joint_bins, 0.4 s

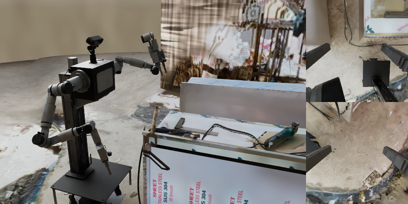R joints 104 -51 -102 -111 37 94 -19, 405 -402 -145, 33 1 -95, 62 -76 21, 92. L joints -166 -73 110 -117 -72 150 -68, 486 391 295, 34 -3 -94, 0 -100 3, 92. Torso joints 597. Base. Camera 1172 -1629 819, -34 88 -34, 93 36 0

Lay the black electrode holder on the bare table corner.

128 128 128 128 128 128 128 255 128 128 128 128 128 128 128 255 128 143 122 124
